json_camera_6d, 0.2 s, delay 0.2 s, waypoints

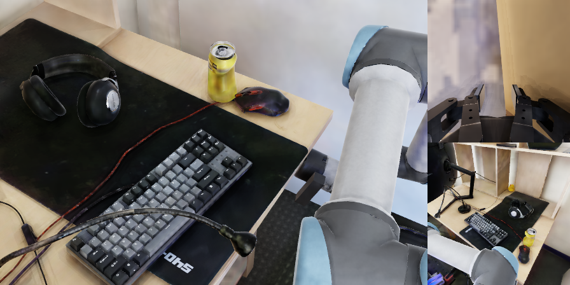R 99 -4 1275, -90 -43 -7, 33 -58 -75, 38. Camera 852, 0 -69 -72
{"arm": {"position": [0.099, -0.004, 1.275], "rotation": [-0.280, 0.697, -0.661, 0.329, -0.577, -0.748], "gripper": 0.038}}

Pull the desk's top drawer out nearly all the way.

{"arm": {"position": [0.089, -0.009, 1.279], "rotation": [-0.281, 0.693, -0.664, 0.332, -0.579, -0.745], "gripper": 0.038}}
